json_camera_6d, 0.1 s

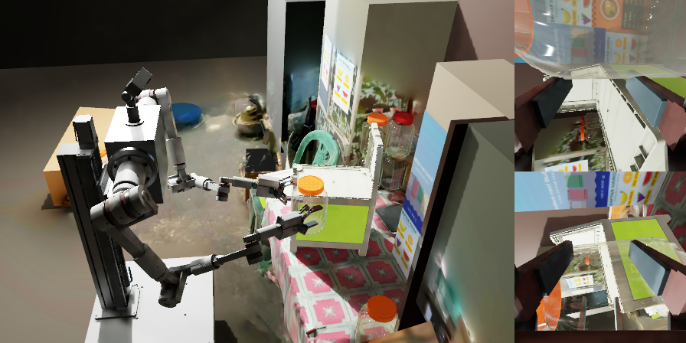R 225 162 1685, 79 -19 59, -18 84 51, 64. L 184 84 1799, 98 16 9, -19 84 52, 62. Base. Head -11 43. Camera 1467, 0 -83 -56
{"right": {"position": [0.225, 0.162, 1.685], "rotation": [0.590, 0.502, -0.632, -0.177, 0.844, 0.506], "gripper": 0.064}, "left": {"position": [0.184, 0.084, 1.799], "rotation": [-0.005, 0.524, -0.852, -0.187, 0.836, 0.515], "gripper": 0.062}, "base": [0.000, 0.000, 0.000], "head": [-0.192, 0.748]}

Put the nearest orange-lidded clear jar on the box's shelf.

{"right": {"position": [0.230, 0.125, 1.665], "rotation": [0.591, 0.504, -0.630, -0.177, 0.843, 0.508], "gripper": 0.063}, "left": {"position": [0.188, 0.047, 1.778], "rotation": [-0.011, 0.526, -0.850, -0.179, 0.836, 0.519], "gripper": 0.061}, "base": [0.000, 0.000, 0.000], "head": [-0.191, 0.745]}
